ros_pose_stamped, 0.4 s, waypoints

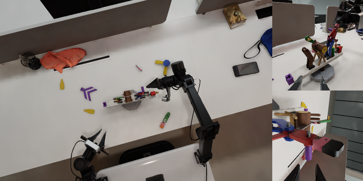R 459 -95 225, 7 93 -37, -4 37 93, 22. L 287 204 210, 70 -71 -3, -71 -70 1, 24. Camera 277 27 1353, 16 -4 -99, -26 -97 0
right_pose: {position: {x: 0.4592, y: -0.0946, z: 0.2251}, orientation: {x: 0.003, y: 0.827, z: 0.561, w: 0.039}}
right_gripper: {position: 0.0222}
left_pose: {position: {x: 0.2867, y: 0.2044, z: 0.2097}, orientation: {x: 0.663, y: -0.275, z: 0.641, w: 0.273}}
left_gripper: {position: 0.0242}

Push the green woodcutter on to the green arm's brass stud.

right_pose: {position: {x: 0.4484, y: -0.1017, z: 0.2272}, orientation: {x: 0.235, y: 0.795, z: 0.547, w: -0.120}}
right_gripper: {position: 0.0226}
left_pose: {position: {x: 0.2874, y: 0.2047, z: 0.2092}, orientation: {x: 0.662, y: -0.281, z: 0.640, w: 0.271}}
left_gripper: {position: 0.0250}
